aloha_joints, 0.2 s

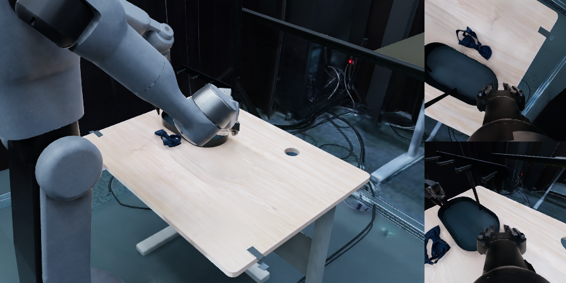R joints -25 81 -43 48 47 -18 0, 632 66 16, 55 47 -69, 64 -77 0, 34. L joints 2 -52 74 -52 26 -34 47, 545 333 17, 0 1 -100, -48 88 1, 36. Camera -279 -893 816, 56 64 -53, 75 -66 0
[0.043, -0.909, 1.292, -0.900, 0.462, -0.587, 0.827, 0.35, -0.443, 1.407, -0.755, 0.842, 0.819, -0.321, -0.008, 0.34]

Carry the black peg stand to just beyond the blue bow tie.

[0.042, -0.912, 1.291, -0.899, 0.461, -0.592, 0.825, 0.36, -0.440, 1.407, -0.755, 0.844, 0.822, -0.326, -0.010, 0.36]
